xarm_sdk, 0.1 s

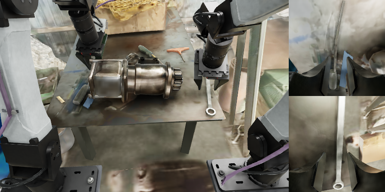R 280 -189 26, 39 -13 -91, -21 -98 5, 43. L 388 181 48, 29 -4 -95, -18 -98 -1, 32. Camera -181 24 428, 73 -2 -69, -5 -100 -2
right.set_servo_cartesian([280.2, -188.9, 25.8, 176.8, -24.1, -10.6])
right.set_gripper_position(420)
left.set_servo_cartesian([388.5, 181.0, 48.1, -179.2, -17.3, -10.7])
left.set_gripper_position(313)

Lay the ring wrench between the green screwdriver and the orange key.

right.set_gripper_position(421)
left.set_servo_cartesian([381.0, 185.7, 68.9, -180.2, -18.7, -14.3])
left.set_gripper_position(311)
